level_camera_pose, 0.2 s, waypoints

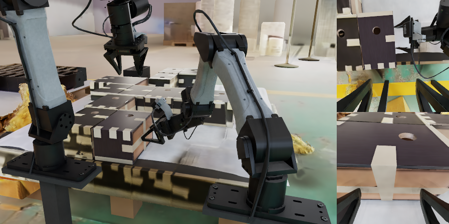R -64 365 930, -89 40 24, 24 -3 97, 90. L -114 136 846, 9 95 28, 95 0 -31, 64. Camera 430, 0 30 95, 100 0 0
R484591483411540524524497597090 L471534462509595528595500469064

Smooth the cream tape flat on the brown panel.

R484595481413543524526501596090 L471534462509595528595500469065
